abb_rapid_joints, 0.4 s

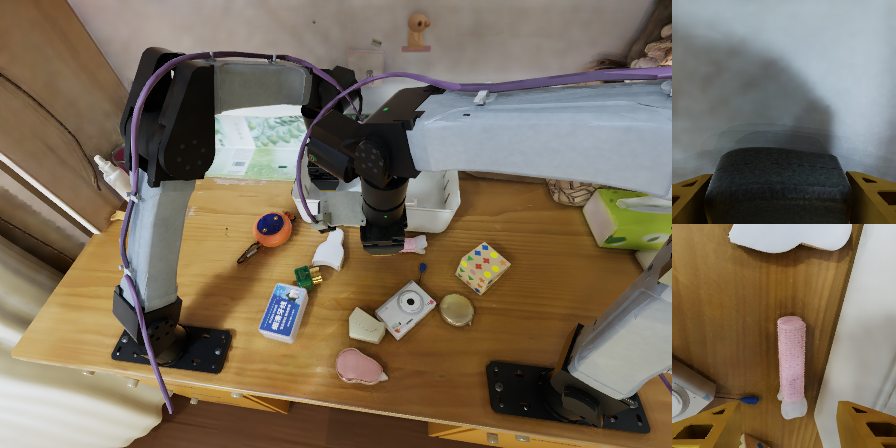R joints 59 99 77 -61 11 -38, 201 -35 107, 23 1 -97, 97 12 23, 44. L joints -30 129 103 -57 0 61, 402 82 31, 11 -6 -99, -99 1 -11, 60. Camera -103 -35 543, 57 14 -81, 13 -99 -8
T_ROB_R: MoveAbsJ [59.3,98.6,77.3,-61.3,10.9,-38.3], vmax, fine, tool0;
T_ROB_R: g_MoveTo 44.2;
T_ROB_L: MoveAbsJ [-29.7,128.9,103.2,-57.2,-0.2,61.0], vmax, fine, tool0;
T_ROB_L: g_MoveTo 59.8;

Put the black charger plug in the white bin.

T_ROB_R: MoveAbsJ [59.4,98.6,77.4,-61.3,11.0,-38.2], vmax, fine, tool0;
T_ROB_R: g_MoveTo 43.0;
T_ROB_L: MoveAbsJ [-28.8,129.8,103.4,-54.6,1.4,62.2], vmax, fine, tool0;
T_ROB_L: g_MoveTo 19.0;
